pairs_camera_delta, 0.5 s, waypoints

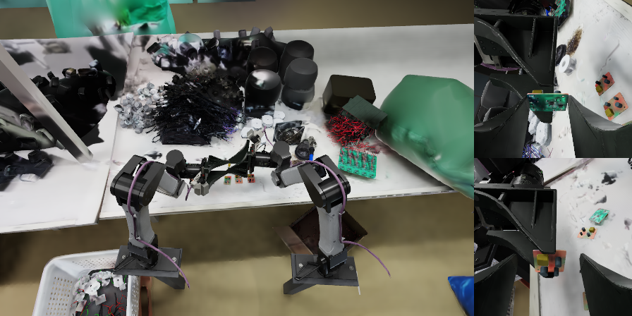R -27 26 994, -100 -9 -2, 2 -50 87, 66. L -41 37 992, 100 4 0, -4 88 47, 40. Camera 1003, 2 -53 -85

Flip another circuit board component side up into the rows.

R: position x=+0 y=+0 z=+1 rotation rx=-0.6 ry=+0.1 rz=+0.1 grip=-40 | L: position x=+0 y=+1 z=+0 rotation rx=-0.2 ry=-0.1 rz=-0.1 grip=-13
